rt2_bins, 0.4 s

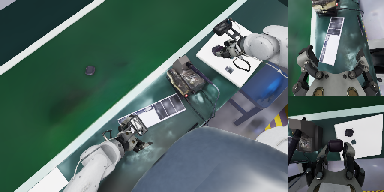R 338 -571 168, 50 -4 -86, -9 -100 0, 48. L 332 -104 106, 3 -82 -57, -99 7 -15, 121. Camera 189 18 1017, 25 -23 -94, -68 -73 0

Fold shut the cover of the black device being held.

0 128 100 103 128 129 103 175 128 128 128 128 128 128 0
